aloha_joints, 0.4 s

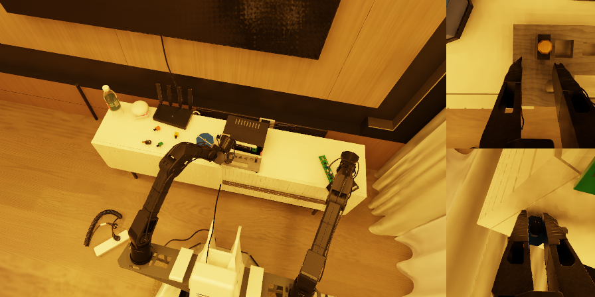R joints -16 132 -123 41 -17 -139, 482 -523 16, 10 -47 -88, 83 53 -19, 10. L joints -35 117 -92 7 31 -17, 482 107 61, 55 1 -83, 0 -100 -1, 22. Camera -202 -51 1320, 49 12 -86, 24 -97 1
[-0.605, 2.044, -1.599, 0.125, 0.543, -0.294, 0.21, -0.285, 2.308, -2.144, 0.723, -0.305, -2.430, 0.10]

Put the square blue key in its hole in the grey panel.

[-0.627, 1.997, -1.572, 0.117, 0.556, -0.300, 0.22, -0.285, 2.308, -2.146, 0.724, -0.305, -2.430, 0.00]
